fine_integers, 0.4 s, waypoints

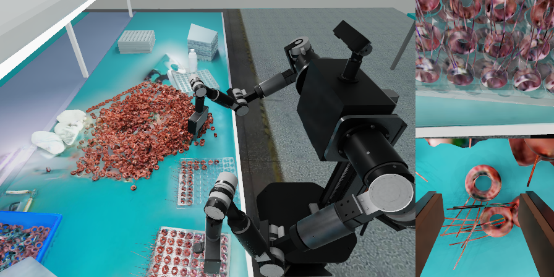R 552 -220 61, 9 -6 -99, -44 -90 1, 38. L 495 458 129, 3 -1 -100, -4 -100 1, 74. Camera 509 806 965, -1 -75 -67, -100 2 0
55157,-22004,6147,30228,-7052,1548,3794,49478,45756,12904,31328,-630,536,7400

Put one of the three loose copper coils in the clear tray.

55097,-21824,4564,29186,-9290,2972,3836,49478,45756,12904,31328,-630,536,7324
